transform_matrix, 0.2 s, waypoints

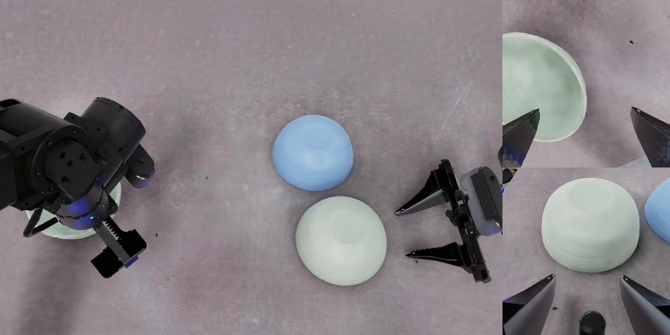R 304 -211 30, -10 78 -62, 99 10 -2, 61. L 274 228 78, 12 21 -97, -68 -70 -24, 88. Camera 79 4 604, 49 3 -87, 5 -100 0
right matrix: -0.045 0.994 -0.095 0.304 0.614 0.103 0.782 -0.211 0.788 -0.023 -0.615 0.030; gripper: 0.061
left matrix: 0.726 -0.676 0.125 0.274 -0.685 -0.698 0.209 0.228 -0.054 -0.237 -0.970 0.078; gripper: 0.088

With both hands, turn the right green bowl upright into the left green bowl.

right matrix: -0.044 0.995 -0.095 0.304 0.615 0.102 0.782 -0.211 0.787 -0.024 -0.617 0.030; gripper: 0.060
left matrix: 0.699 -0.702 0.140 0.272 -0.716 -0.684 0.140 0.213 -0.002 -0.198 -0.980 0.092; gripper: 0.089
